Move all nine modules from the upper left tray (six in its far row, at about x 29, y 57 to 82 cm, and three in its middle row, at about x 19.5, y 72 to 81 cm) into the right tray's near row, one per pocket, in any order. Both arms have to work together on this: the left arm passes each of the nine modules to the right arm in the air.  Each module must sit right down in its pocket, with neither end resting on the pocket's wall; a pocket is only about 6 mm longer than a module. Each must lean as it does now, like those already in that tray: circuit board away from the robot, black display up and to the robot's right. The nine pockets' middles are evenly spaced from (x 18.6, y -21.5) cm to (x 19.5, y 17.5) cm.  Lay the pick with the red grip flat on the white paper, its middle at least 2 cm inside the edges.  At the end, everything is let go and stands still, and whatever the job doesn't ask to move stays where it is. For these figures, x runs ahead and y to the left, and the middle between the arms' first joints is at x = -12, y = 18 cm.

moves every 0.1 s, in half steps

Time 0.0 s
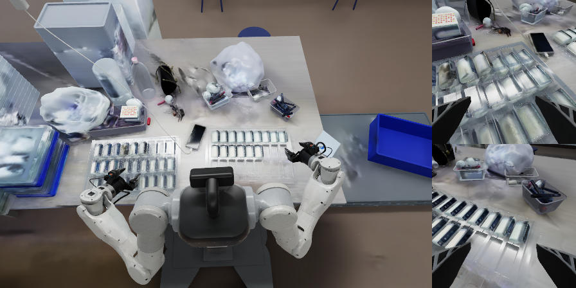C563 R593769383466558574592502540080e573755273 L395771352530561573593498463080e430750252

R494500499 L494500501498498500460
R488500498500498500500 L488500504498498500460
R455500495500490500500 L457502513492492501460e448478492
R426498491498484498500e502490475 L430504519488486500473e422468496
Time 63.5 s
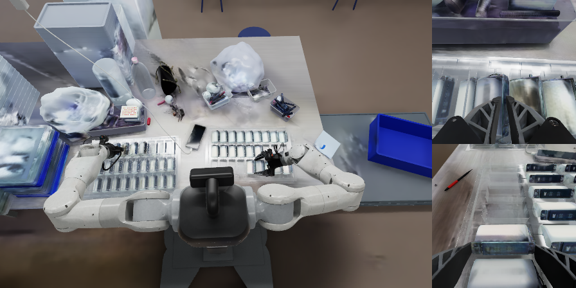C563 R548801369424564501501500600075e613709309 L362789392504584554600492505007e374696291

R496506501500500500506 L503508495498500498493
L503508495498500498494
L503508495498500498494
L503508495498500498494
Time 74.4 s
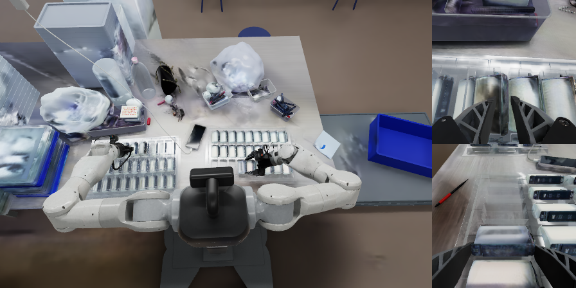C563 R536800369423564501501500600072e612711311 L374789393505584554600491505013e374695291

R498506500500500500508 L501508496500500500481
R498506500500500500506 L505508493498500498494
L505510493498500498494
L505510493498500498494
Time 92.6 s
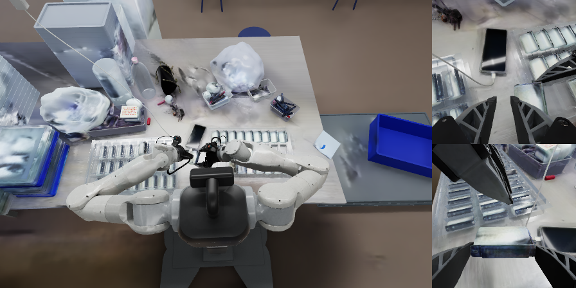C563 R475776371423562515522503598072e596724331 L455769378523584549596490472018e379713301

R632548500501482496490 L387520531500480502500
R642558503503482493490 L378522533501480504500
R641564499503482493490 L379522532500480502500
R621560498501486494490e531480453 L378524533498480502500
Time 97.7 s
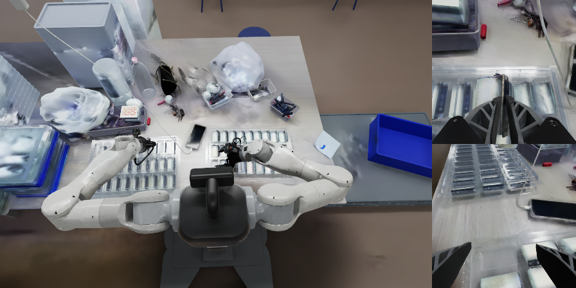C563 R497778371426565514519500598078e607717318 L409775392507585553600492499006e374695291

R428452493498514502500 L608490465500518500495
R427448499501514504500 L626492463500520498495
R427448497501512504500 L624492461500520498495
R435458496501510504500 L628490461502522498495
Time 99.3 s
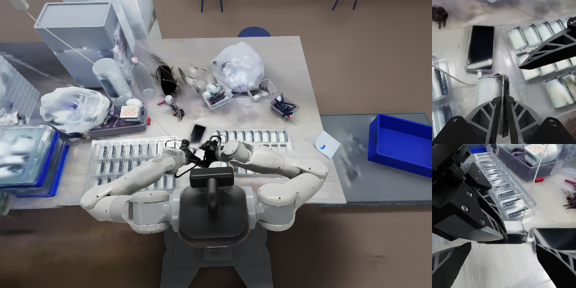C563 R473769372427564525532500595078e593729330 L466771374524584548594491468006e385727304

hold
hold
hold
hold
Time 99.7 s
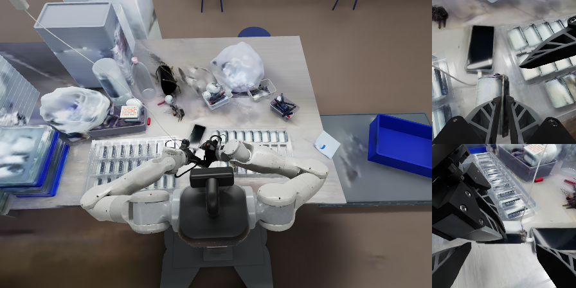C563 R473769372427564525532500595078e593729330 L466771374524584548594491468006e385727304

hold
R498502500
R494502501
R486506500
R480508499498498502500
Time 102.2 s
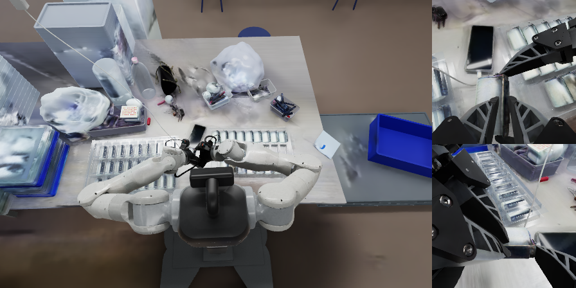C563 R467773374426564523531502595072e589729336 L467771374525584548594491467012e384723306

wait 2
L498494500
L496490501
R508502499 L486476504502502500500
R514508500500498498490 L479466505504504499500
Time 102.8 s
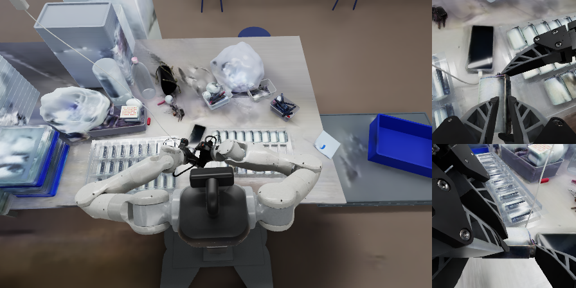C563 R467773373426563522530502595072e590728335 L465769374526585547593490466012e382718304

R546526497502488498490 L452468505508516497507
R574540495502482498490 L432476502511526494507
R615564501501480494490 L393482500514534496500
R631574498503474495490 L376482496515542494500e495288412
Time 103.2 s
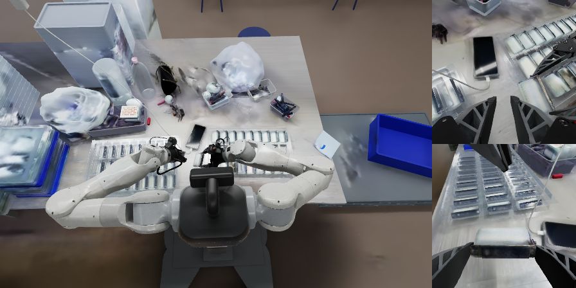C563 R481780370422562509513501599072e598722330 L454764375540579547585488449018e375695292

R626578501503478493490 L357478493517552493500e517308427
R607572502501484494490 L340476488517558493500e526348445
R565546500499490496490e513500478 L343480481516556496500e523400466
R538528500e506506485 L355484479512550498500e514446484
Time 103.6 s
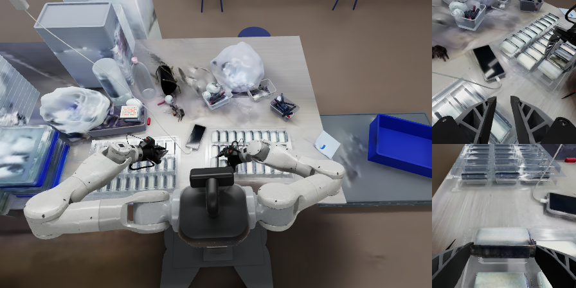C563 R498791370423563501501499600072e604718324 L432759374560570540563490423018e377673283

R512512496 L401492487506530501500e506480497
R508510497 L452500501502508502500
R504506499 L492500499
R504506499
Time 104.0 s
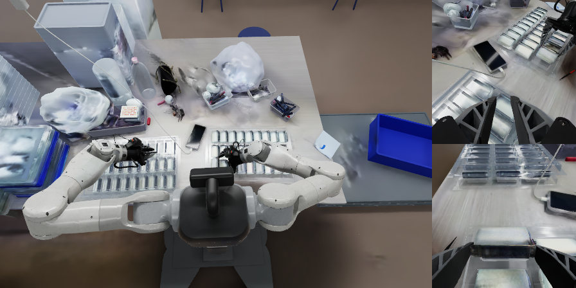C563 R499792370423563501501500600072e604718324 L422759373562570536557491418018e378671283

R504506499
R504504499
R504504499
hold
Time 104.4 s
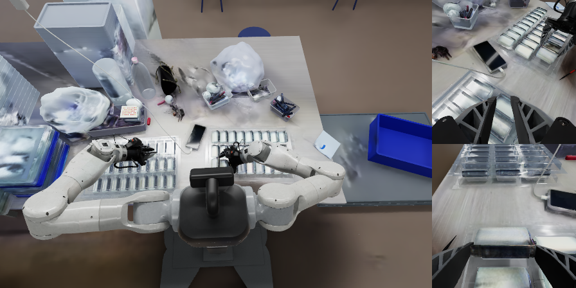C563 R499792370423564501501500600072e604718323 L422759373562570536557491418018e378671283

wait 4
R500502500
R500502502
R500510502
R498516500
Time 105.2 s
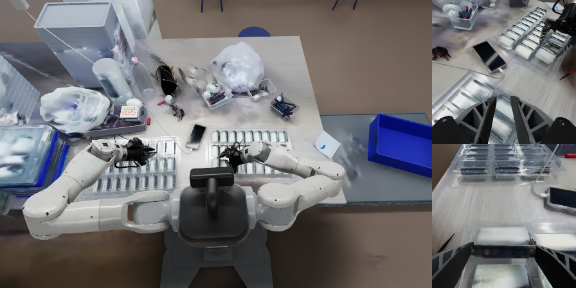C563 R500794370423564501502500600072e604719323 L422759373563569536556491418018e378671283

R498526498
R496530501
R496528499
R494522499
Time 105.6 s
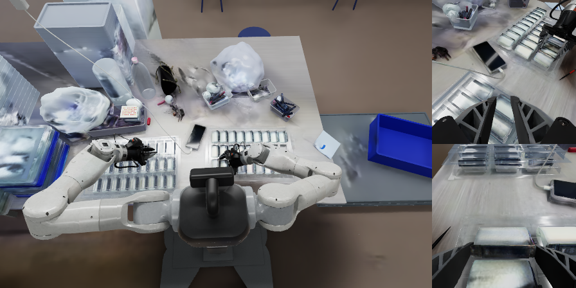C563 R500799370423564501502500600072e603721324 L422759373563569536556491418018e378671283

R494512499
R496508499
R498504500500500498514
R500504500500500498508
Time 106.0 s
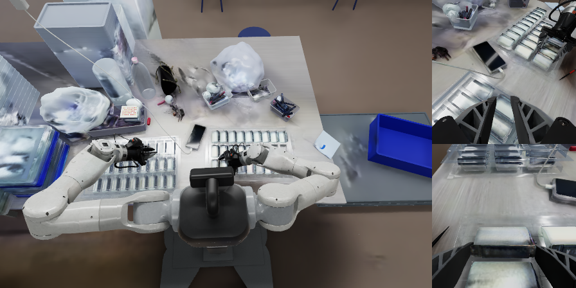C563 R499801370423564501501500600075e602722325 L422759373563569536556491418018e378671283

R500502500500500500506
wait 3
R500498500
R502496500
R508488501
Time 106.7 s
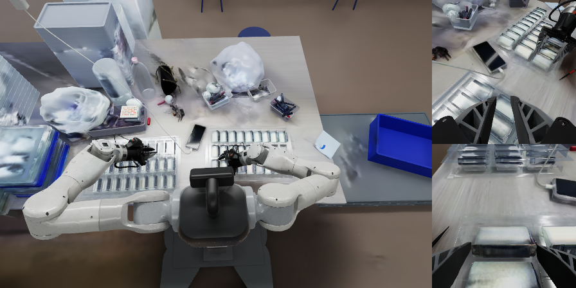C563 R499800370423564501501500600078e602721324 L422759373563569536556491418018e378671283

R514482500
R517478504
R515476504
R509470505
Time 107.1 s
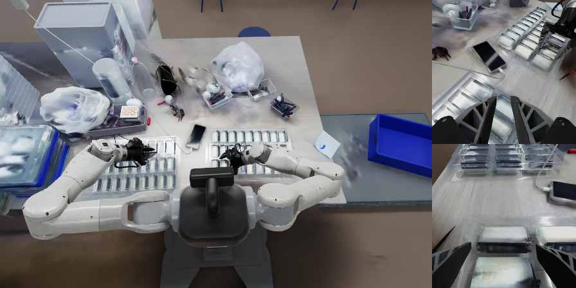C563 R502796369423564501501501600078e604719323 L422759373563569536556491418018e378671283

R505466503
R504468499502500498500
R504472497501502494500
R502480486497508482500
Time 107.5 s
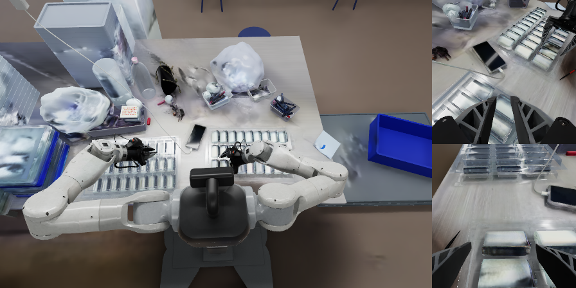C563 R502792368427568502503501600078e605716322 L422759373563569536556491418018e378671283

R500486474494512473500
R496486458492516463500e494508503
R495484452493518455500e482522517
R485484438489516455500
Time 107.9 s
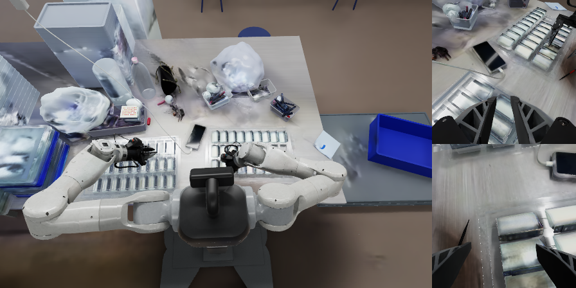C563 R504790361453588506519504598078e603717325 L422759373563569536556491418018e378671283

R483486438489518455500
R479492440489516455500
R505496455495522438500e387402661
R518502459495522430500e365410652
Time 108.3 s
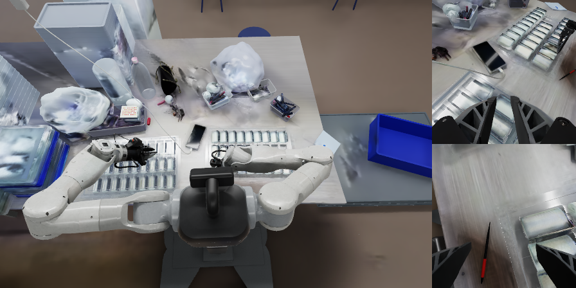C563 R498790351468595502531509595078e593712340 L422759373563569536556491418018e378671283

R530516447493520424500e343412641
R538518458496514434500e359416614
R539512474500508445500e383424584
R525502494505500467500e426448548
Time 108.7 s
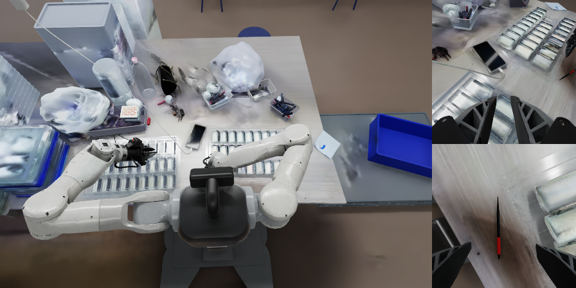C563 R502793343498600498541502591078e576703356 L422759373563569536556491418018e378671283

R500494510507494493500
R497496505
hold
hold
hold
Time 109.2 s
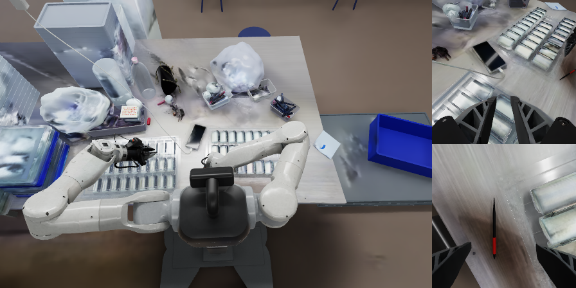C563 R502792344500600501540500592078e573700358 L422759373563569536556491418018e378671283

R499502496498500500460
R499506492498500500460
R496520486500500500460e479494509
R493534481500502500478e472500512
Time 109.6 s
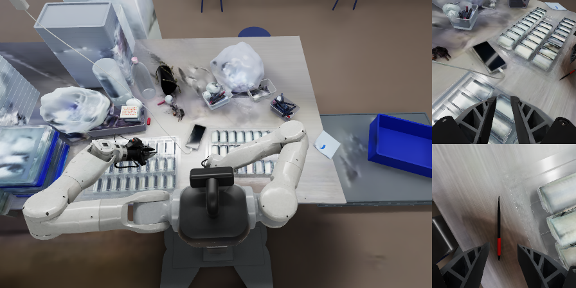C563 R502795342500600499540501592029e571701358 L422759373563569536556491418018e378671283

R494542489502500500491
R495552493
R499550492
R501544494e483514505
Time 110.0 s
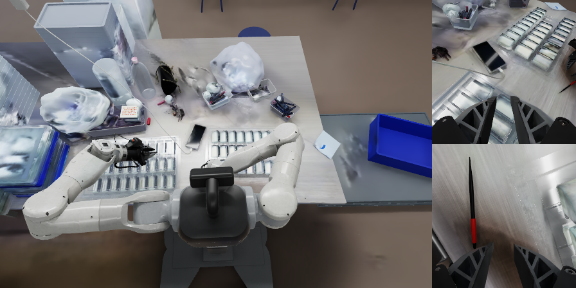C563 R501805341499600500540500592024e568705359 L422759373563569536556491418018e378671283

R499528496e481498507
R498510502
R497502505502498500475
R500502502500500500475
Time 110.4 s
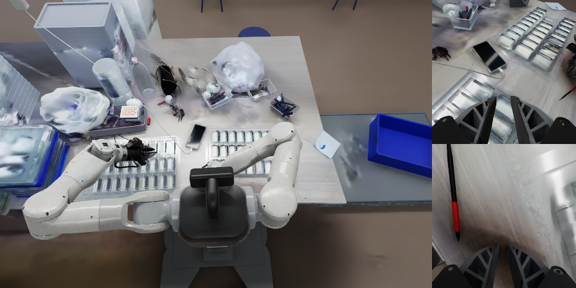C563 R501807341500600500540500592005e566705360 L422759373563569536556491418018e378671283

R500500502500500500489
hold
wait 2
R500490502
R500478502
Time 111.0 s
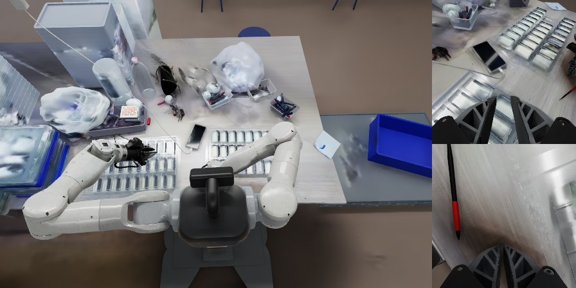C563 R501806341500600500540500592000e566703360 L422759373563569536556491418018e378671283

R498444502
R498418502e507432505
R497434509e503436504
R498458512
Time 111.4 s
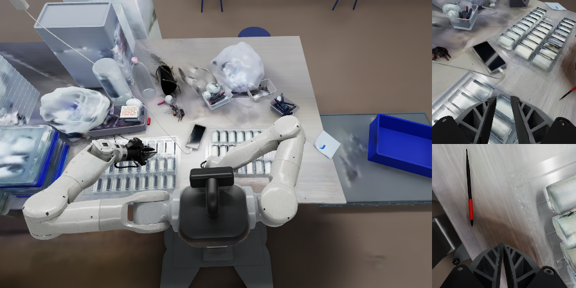C563 R501794340500600499540500592000e567695360 L422759373563569536556491418018e378671283

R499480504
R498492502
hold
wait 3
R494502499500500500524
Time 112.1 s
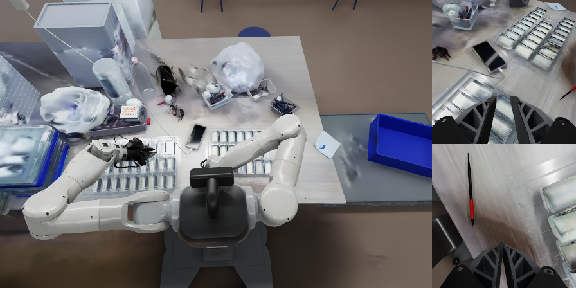C563 R501792341500600500540500592004e566693361 L422759373563569536556491418018e378671283

R490504498500500500524
R466516489500498500516
R445526482
R427532473
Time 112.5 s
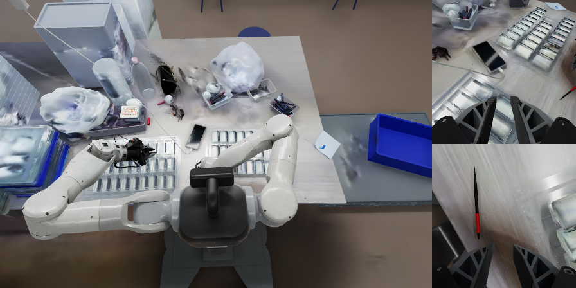C563 R493796340500600501540499592023e558696362 L422759373563569536556491418018e378671283

R418536468
R433532472
R452528477498494500500
R476526485
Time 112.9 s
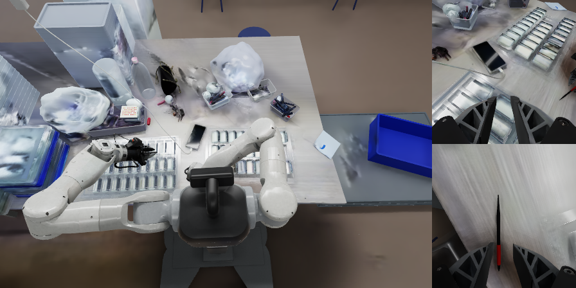C563 R482801336500600501539500592023e546702363 L422759373563569536556491418018e378671283

R488526490
R499526494
R499526496
R499520496
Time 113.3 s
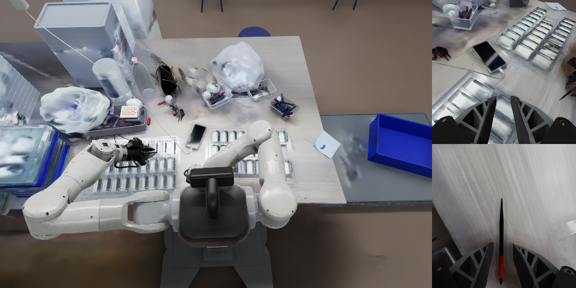C563 R481806336500600500538500592023e544706363 L422759373563569536556491418018e378671283

R499512494
R499506496500500500477
R499504496500500500477
R500502498500500500490
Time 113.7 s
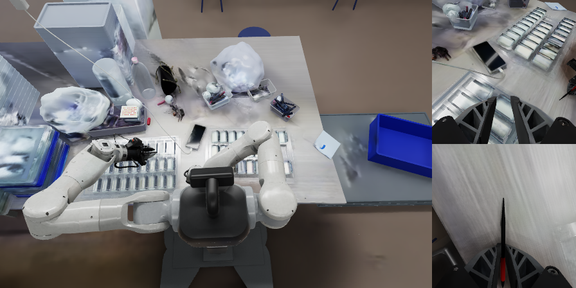C563 R481807335500600500539500592005e544706363 L422759373563569536556491418018e378671283

hold
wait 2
R500490498
R500478498
R498444500
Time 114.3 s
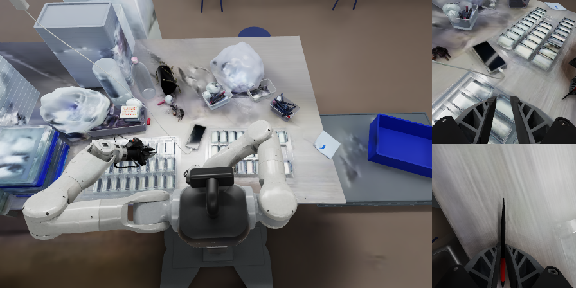C563 R481804334500600499539500592005e544705363 L422759373563569536556491418018e378671283

R499418504
R498432510
R500458512
R501480506
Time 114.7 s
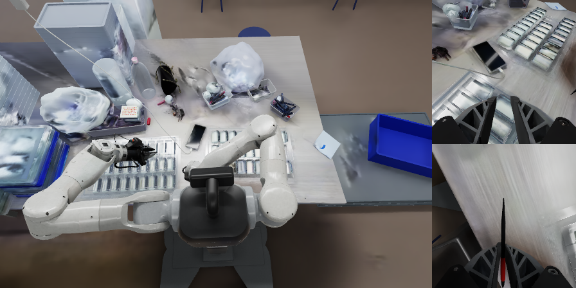C563 R481793335500600500538500592005e545697364 L422759373563569536556491418018e378671283

R501492504
hold
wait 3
R507496505
R511496508
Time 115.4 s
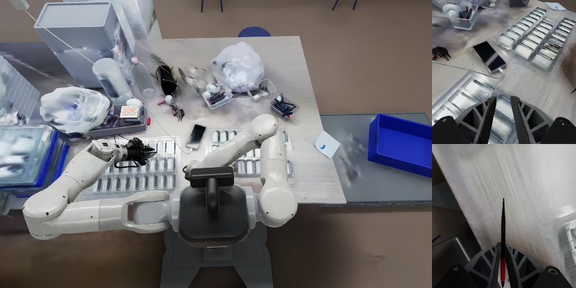C563 R482792335500600500538500592005e548696364 L422759373563569536556491418018e378671283

R542492526502508498496
R573488542501512496496
R604484561503518495496
R622480573505522495496
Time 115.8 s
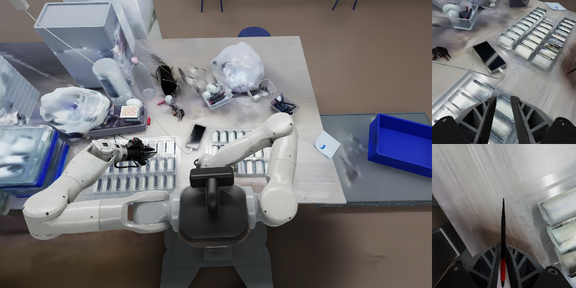C563 R498790344503600502545497589005e563692361 L422759373563569536556491418018e378671283

R630480573505524495496
R632482571505524495496
R633488563505524495496
R632492557505524495496
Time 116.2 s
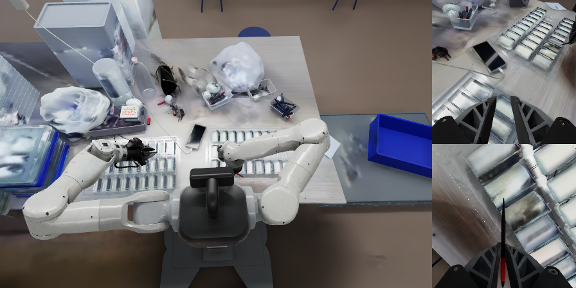C563 R524787357507600505557492582005e587686349 L422759373563569536556491418018e378671283

R633496549505524495496e595480417
R632496547506526497496e582482415
R631492553506524497496
R633494553507524495496
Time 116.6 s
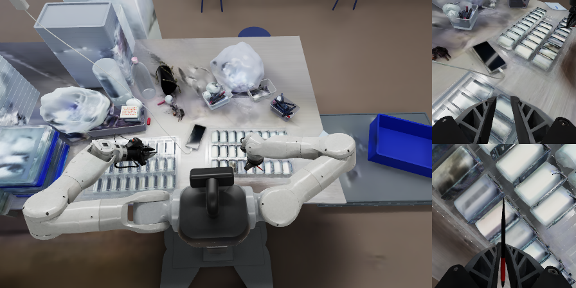C563 R551786367512599507567487573005e603684333 L422759373563569536556491418018e378671283

R633498549505526495496
R630498547505524495496
R632488559509522495496
R630488557509522495496
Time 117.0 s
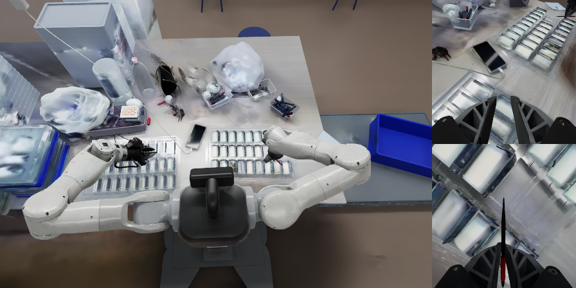C563 R578787376517598507577482561005e609681322 L422759373563569536556491418018e378671283

R630488557509524495496
R629492551507522495496
R631494549505522495496e498488498
R630496547505522495496e490482514
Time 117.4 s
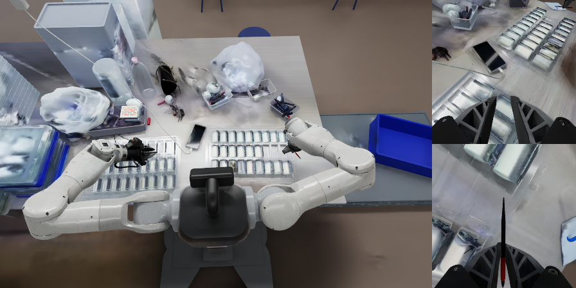C563 R604787385520598508585478547005e610680320 L422759373563569536556491418018e378671283

R633492553507520493496
R631494551505520493496
R632506545503520491496
R632516543502518490496
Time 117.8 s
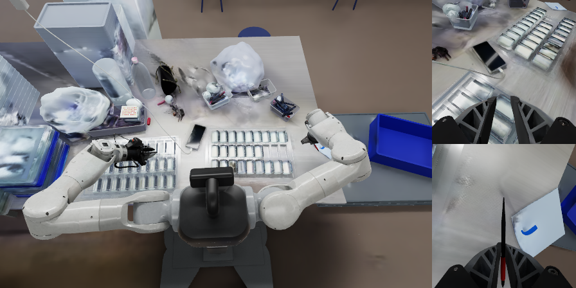C563 R631786396525596510590473533005e606680327 L422759373563569536556491418018e378671283

R610526534501516492496
R591534527499512494496
R553528514499506496496
R527520504
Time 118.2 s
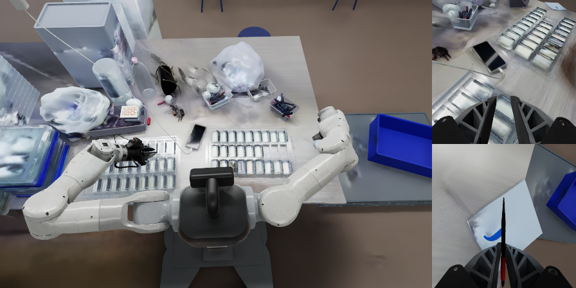C563 R647790401529595509592469526005e601686336 L422759373563569536556491418018e378671283

R507510503
R500504502
R496502501
hold
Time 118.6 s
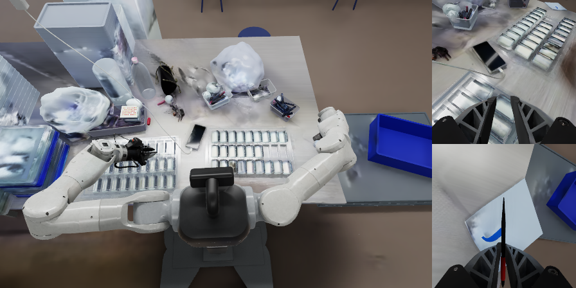C563 R648791401529595509592469526005e601687337 L422759373563569536556491418018e378671283

hold
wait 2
R500502502
hold
R504514501
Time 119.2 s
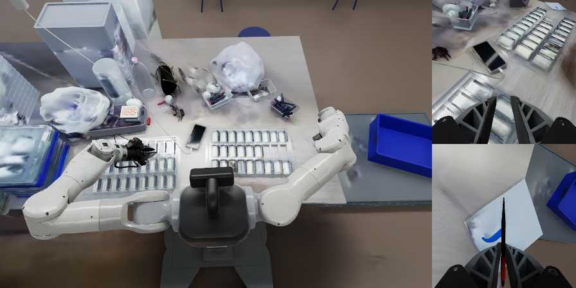C563 R648792402529595509592469526005e601688337 L422759373563569536556491418018e378671283

R507522503
R510534500
R512540500
R512544496
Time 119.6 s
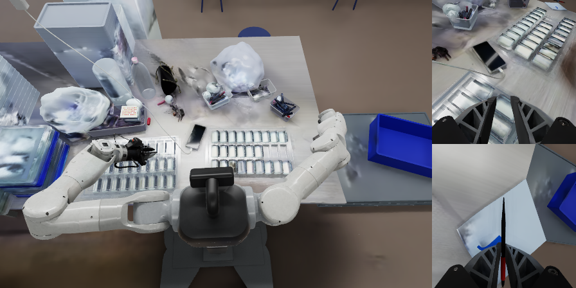C563 R650797403529595510592469526005e598694340 L422759373563569536556491418018e378671283

R512546496
R510540497
R508534497
R504522497
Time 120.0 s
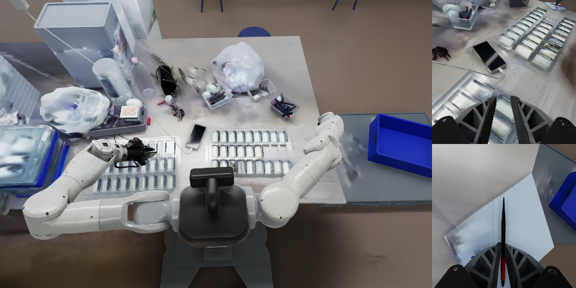C563 R652804403529595509592469526005e595701342 L422759373563569536556491418018e378671283

R502514498
R500506498498500500514
R500504498500500500509
R500502500500500500505
